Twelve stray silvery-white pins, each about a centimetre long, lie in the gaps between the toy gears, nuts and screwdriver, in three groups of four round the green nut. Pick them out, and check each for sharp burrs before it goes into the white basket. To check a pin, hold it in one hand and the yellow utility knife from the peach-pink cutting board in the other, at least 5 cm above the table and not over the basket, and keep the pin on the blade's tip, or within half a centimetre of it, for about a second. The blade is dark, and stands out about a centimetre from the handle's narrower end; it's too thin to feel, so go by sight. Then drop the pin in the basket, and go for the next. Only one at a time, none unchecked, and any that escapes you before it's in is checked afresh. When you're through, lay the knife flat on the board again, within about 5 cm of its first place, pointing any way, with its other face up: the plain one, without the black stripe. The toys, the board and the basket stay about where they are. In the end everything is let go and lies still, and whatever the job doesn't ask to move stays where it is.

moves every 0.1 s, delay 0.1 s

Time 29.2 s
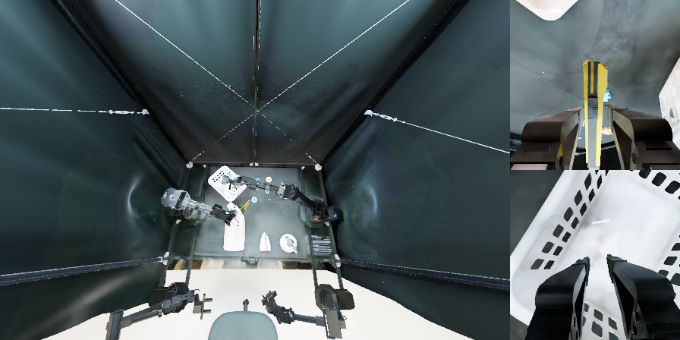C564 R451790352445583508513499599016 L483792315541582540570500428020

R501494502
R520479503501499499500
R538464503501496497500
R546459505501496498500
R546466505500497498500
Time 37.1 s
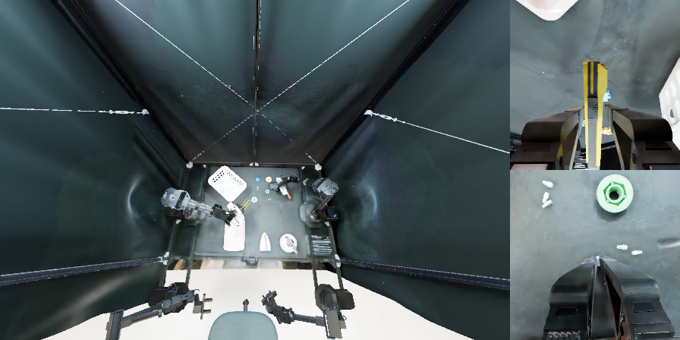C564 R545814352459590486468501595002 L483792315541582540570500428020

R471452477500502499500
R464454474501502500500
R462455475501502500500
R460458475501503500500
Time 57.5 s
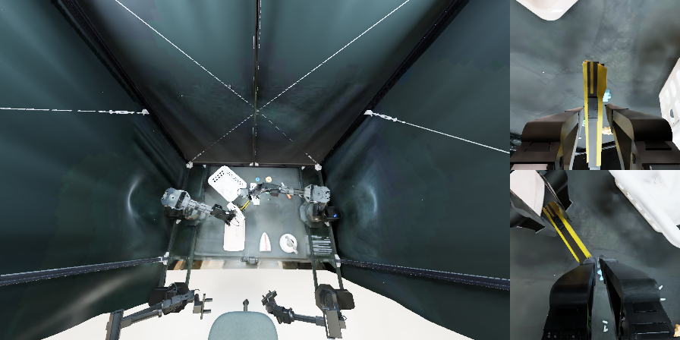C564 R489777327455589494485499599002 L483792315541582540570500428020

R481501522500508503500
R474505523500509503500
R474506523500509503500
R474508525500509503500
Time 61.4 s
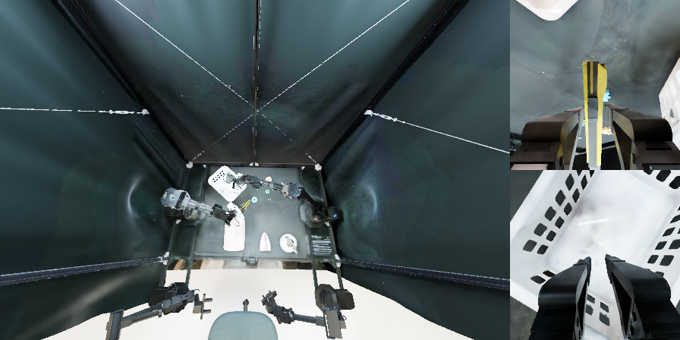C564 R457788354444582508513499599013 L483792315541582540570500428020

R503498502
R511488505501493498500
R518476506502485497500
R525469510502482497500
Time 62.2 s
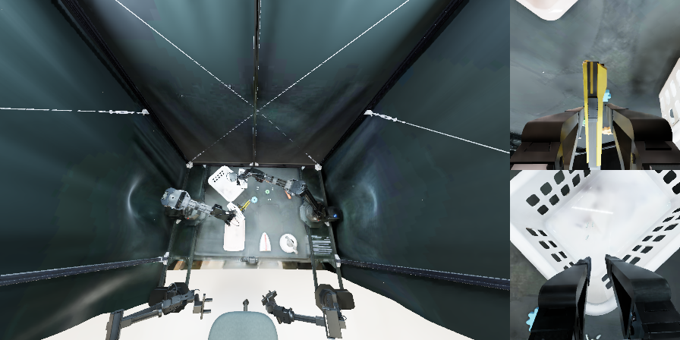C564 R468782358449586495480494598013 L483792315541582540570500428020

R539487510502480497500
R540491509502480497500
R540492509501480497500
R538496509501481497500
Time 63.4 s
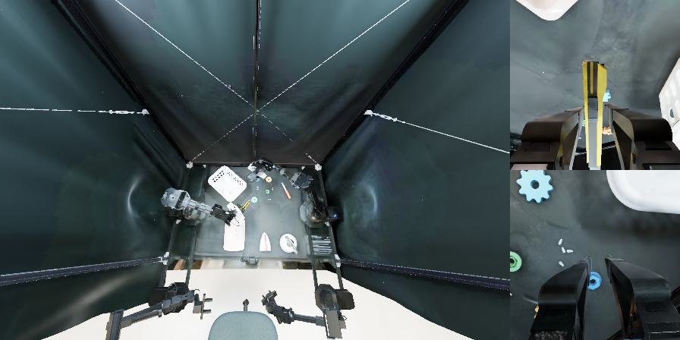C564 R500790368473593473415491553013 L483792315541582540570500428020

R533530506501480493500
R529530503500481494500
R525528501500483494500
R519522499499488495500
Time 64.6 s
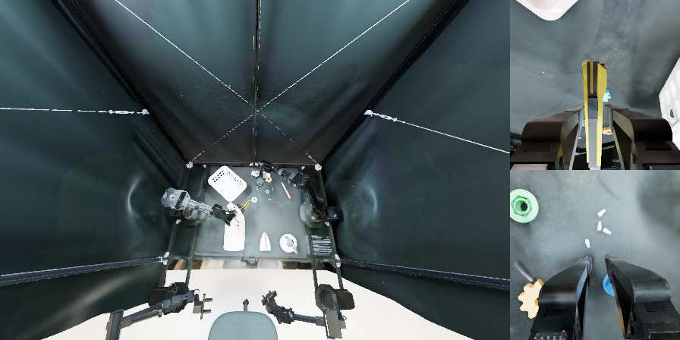C564 R512809370492594467401497515013 L483792315541582540570500428020

R507509494497498498500
R507506494497499498500
R506504495497500498500
R505502495
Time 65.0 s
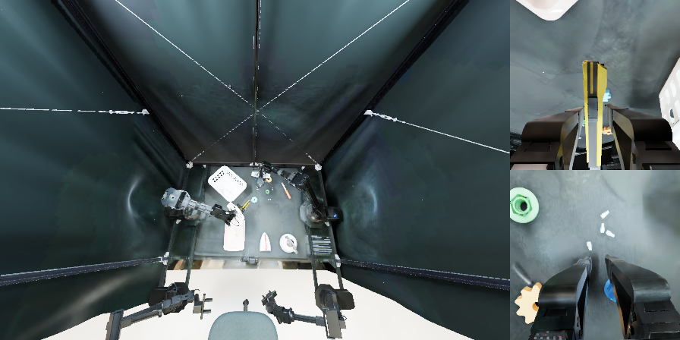C564 R513811369493594466401497513013 L483792315541582540570500428020

R506502495
R506502495
R506502495
R506502496
R506503495498500498500
R506501496
R506502496
R506502496
R506501496
R506501496
R506502495498500498500
R504501498
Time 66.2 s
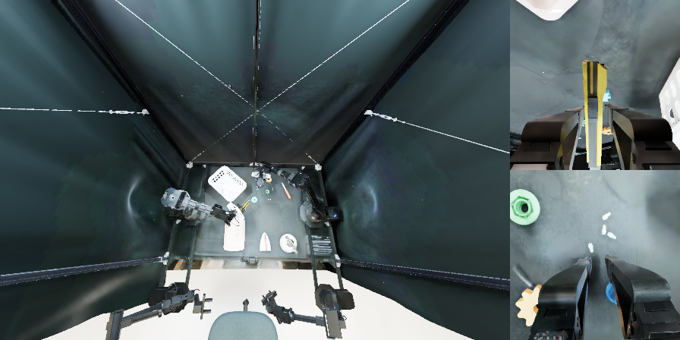C564 R513811369493594466401497513013 L483792315541582540570500428020

R504500498
R504500498
R504500497
R504500497
R504501498
R504500497
R504501498
R504500498
R504500498
R504501498
R505505493496500499500
R507510489494500498500
R508512487492500498500
R509513488492500498500
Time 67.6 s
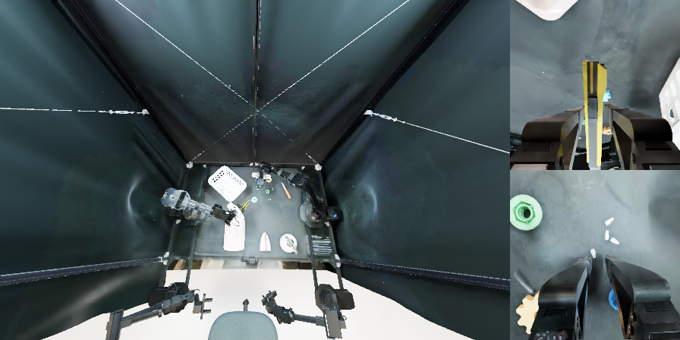C564 R514813367493592462401498513013 L483792315541582540570500428020

R508511491494501499500
R507509494496501499500
R504507496
R505506497
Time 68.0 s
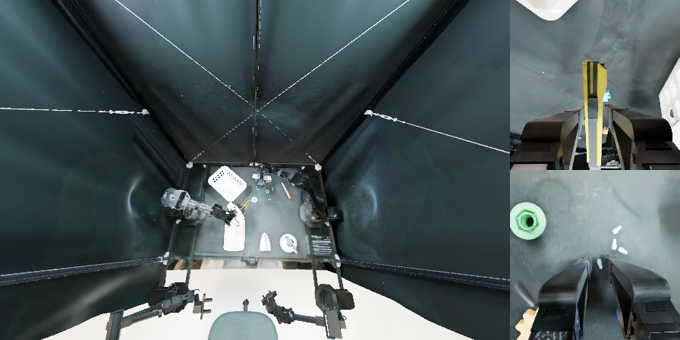C564 R515816365493590458401499514013 L483792315541582540570500428020

R504505497498500498487
R505505497498500498487
R504505497
R504505498
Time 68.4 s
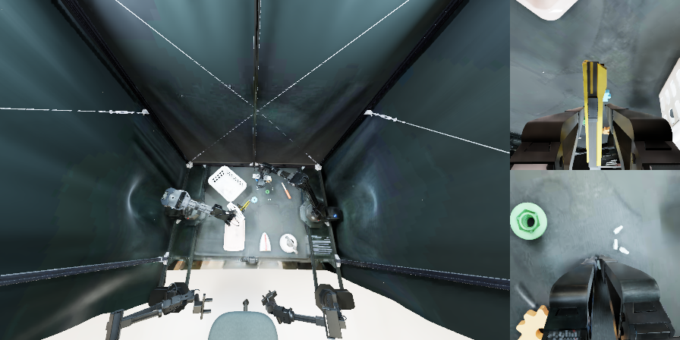C564 R515816365493590457401499514002 L483792315541582540570500428020

R503505497
R504505497
R503487495499502498500
R502470492499505498500
R499462487500512499500
R496462483500517500500
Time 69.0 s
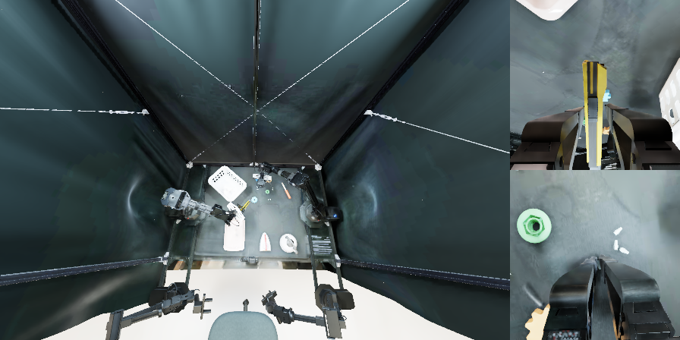C564 R515812364492590457402501519002 L483792315541582540570500428020

R494467480500520501500
R493470477500520501500
R492470477500520501500
R492472477500521500500
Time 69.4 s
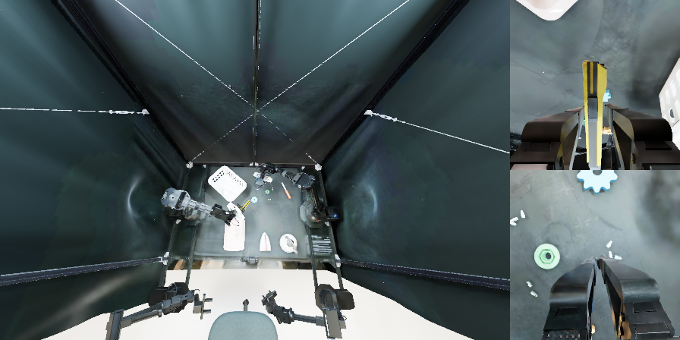C564 R513801358482590461410500543002 L483792315541582540570500428020

R493471477500521500500
R494472478500521501500
R493472478500520501500
R493474477500520501500
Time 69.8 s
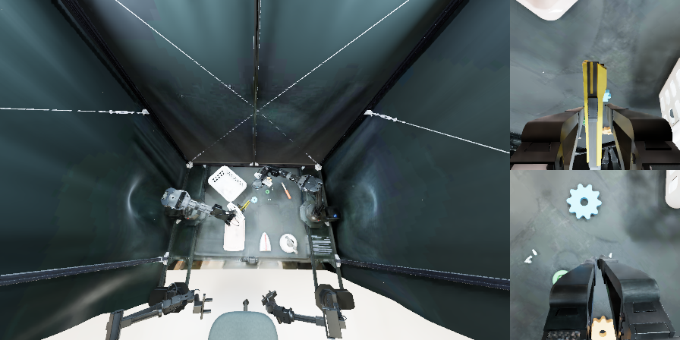C564 R510792352472590467425500566002 L483792315541582540570500428020

R493477475500521501500
R492480473500521501500
R492483472500520500500
R491485471501520500500
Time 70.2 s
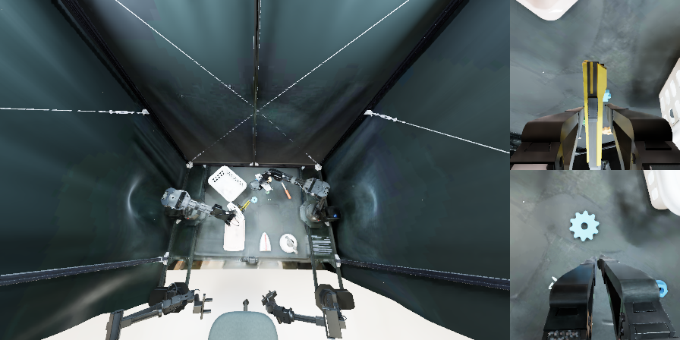C564 R507785344463590476445500584002 L483792315541582540570500428020

R491485471501520500500
R491485471501520501500
R490486473501519501500
R489489474501517500500
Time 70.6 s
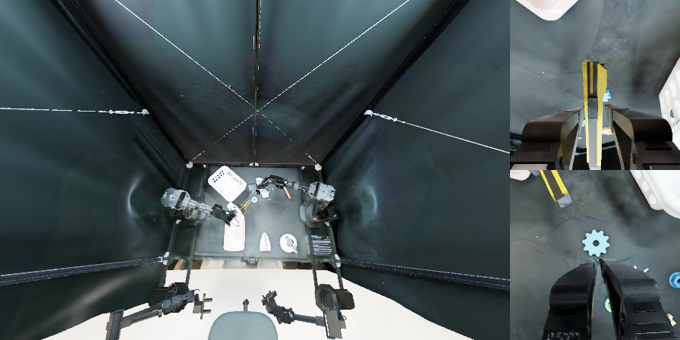C564 R504780335458590487470500595002 L483792315541582540570500428020

R485493480501510500500
R482495485501504501500
R481497492501502501500
R484501495
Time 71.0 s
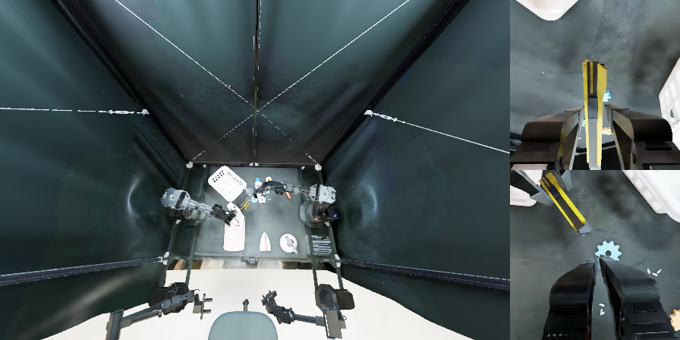C564 R499778329457590492482500598002 L483792315541582540570500428020

R485501495
R488501495
R489501495
R490500495
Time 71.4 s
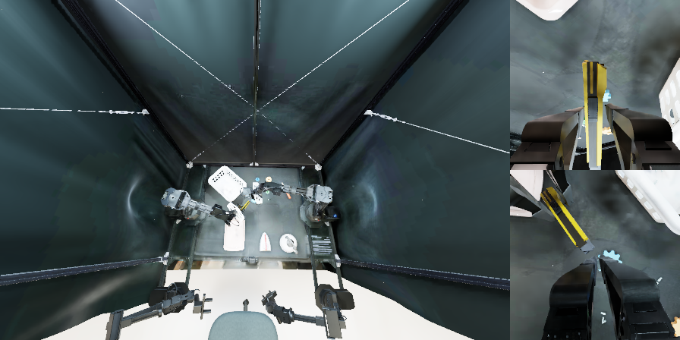C564 R495778327457590493483499598002 L483792315541582540570500428020

R490501496
R490501495
R493501496
R496500497
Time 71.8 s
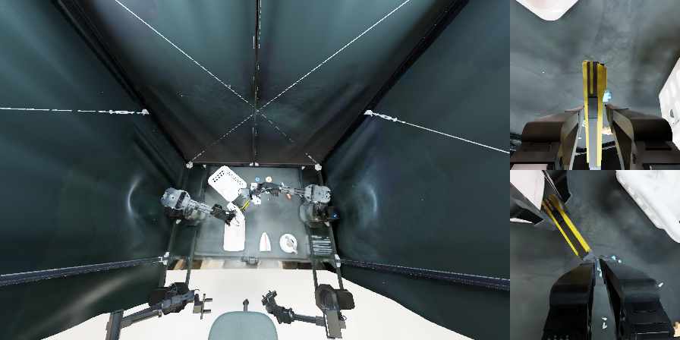C564 R492778326457590493483499598002 L483792315541582540570500428020

R498500498
R498501498
R498499499
R498500499
R497500499
R498500499
R498500498
R498499499
R498500499
R498500498
R498501498
R498500498
R498500498
R497500498
R495499497
R496500497
R497500497
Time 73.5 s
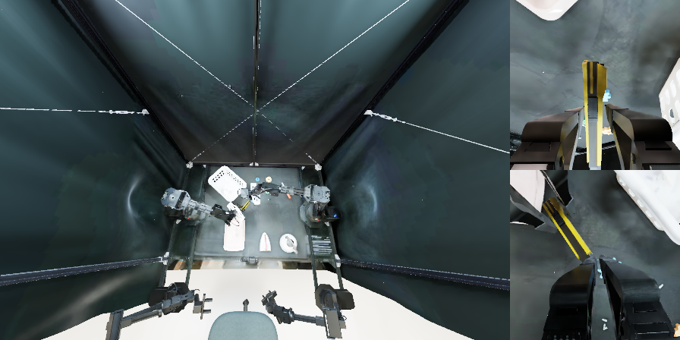C564 R491778326457590493483499598002 L483792315541582540570500428020

R497499498
R498501498
R498500498
R498499498
R497499498
R498499498
R487496508501504502500
R476494518500509504500
R479494516500507504500
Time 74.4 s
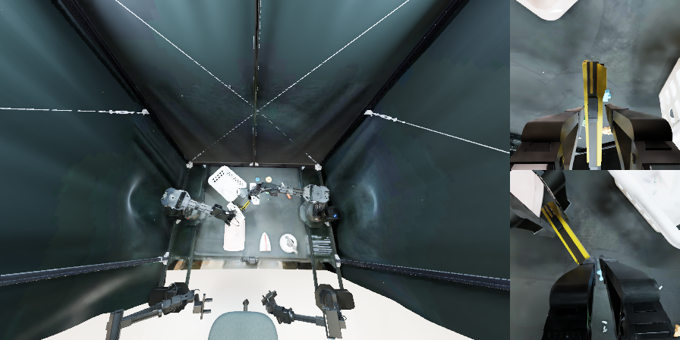C564 R489777327456590494485499599002 L483792315541582540570500428020

R475498519500508504500
R469502522500509504500
R467503521501508504500
R468504524501508504500
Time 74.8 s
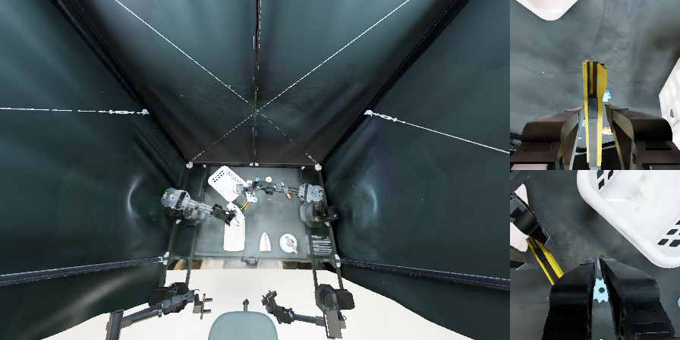C564 R480778333452588498494499600002 L483792315541582540570500428020

R465503525501509505500
R466504525500509505500
R467505526501508505500
R467506526501508505500
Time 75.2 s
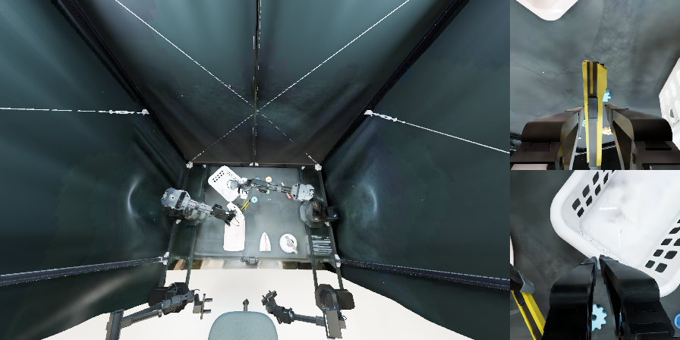C564 R468780340448586503504499600002 L483792315541582540570500428020

R469506525501507504500
R471510523501506504500
R472516523500505503500
R475516521500504503500
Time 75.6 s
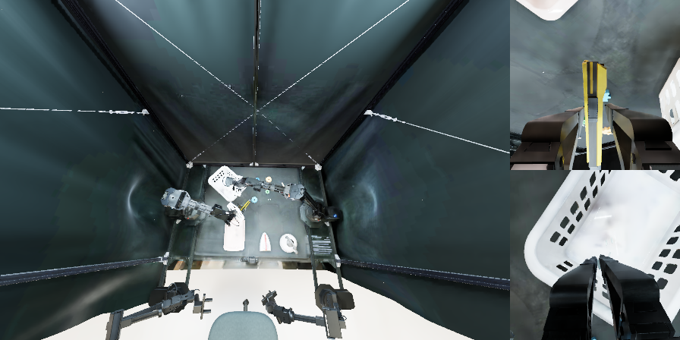C564 R458785347446584507511499599002 L483792315541582540570500428020

R485507514500503502516
R493498507501502502516
R497493504501501502511
R498494502
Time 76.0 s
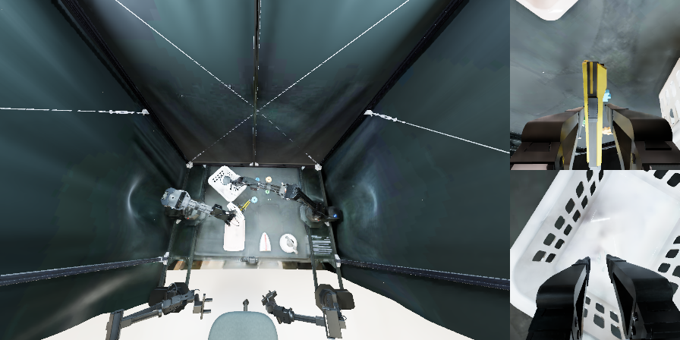C564 R453790351445583508513499599016 L483792315541582540570500428020

R498494502
R498494502
R498493503
R510484504501492500500
